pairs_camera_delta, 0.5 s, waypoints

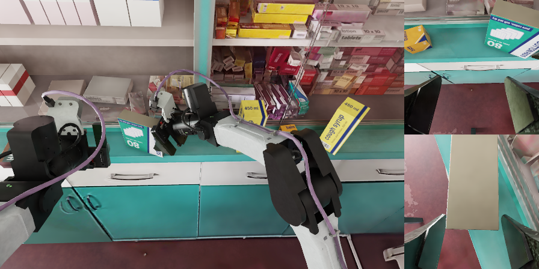R -120 8 778, -83 9 55, 31 -74 60, 75. L -275 29 625, -2 -42 91, 100 1 3, 86. Camera 1591, 3 -63 -78

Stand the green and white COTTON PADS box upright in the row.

R: position x=-13 y=+3 z=+9 rotation rx=-1.2 ry=+0.3 rz=+0.9 grip=-5 | L: rotation rx=+0.2 ry=+0.0 rz=+0.0 grip=+1
